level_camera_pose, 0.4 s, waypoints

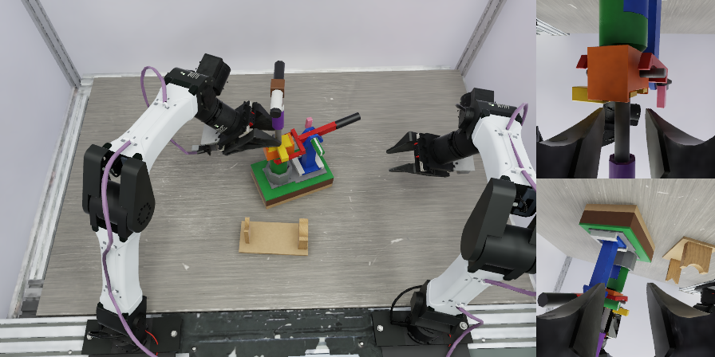R 275 800 516, -48 85 23, 2 27 -96, 39. L 5 756 552, 71 70 -6, 8 1 100, 37. Camera 959, -1 86 51, 100 1 0
R569700379452585523502527404039 L501689388571570494508501600037

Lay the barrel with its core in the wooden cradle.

R569700379453585523502527404039 L501689388571570493507502600003
